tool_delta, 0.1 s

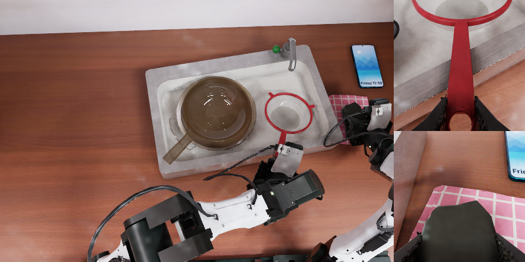R 449 871 400, -17 48 86, 98 4 18, 48. L 206 837 253, 22 65 73, 94 5 -33, 16. Camera 909, -1 93 38, 100 1 0

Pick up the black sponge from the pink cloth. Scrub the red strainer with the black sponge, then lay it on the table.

R563487466496494498458 L551504451497503497484
